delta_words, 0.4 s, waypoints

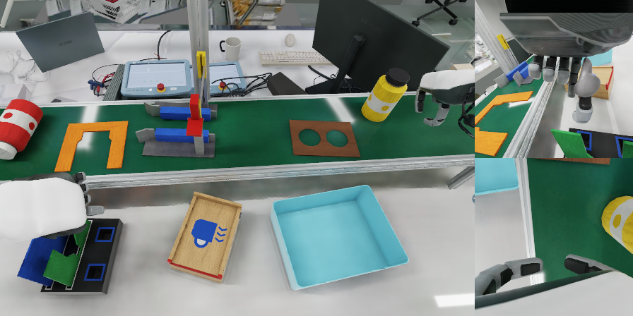R 512 506 496, 0 100 0, -7 0 100, 23, tips -26 100 206, -24 141 209, -33 93 138, -54 91 136, -77 93 132. L -342 617 244, -11 98 17, 95 5 31, 41, tips 5 99 200, 7 159 202, 21 107 130, 41 110 127, 63 116 119. Camera 825, 4 83 56, 100 -5 0

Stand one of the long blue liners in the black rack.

R right 0 open 5t500500500i500499500m500500500r500500500 L right 84 up 41 away 166 tipnear 5 ccw 29 tipright 10 open 8t500500500i500500500m500500500l500500500
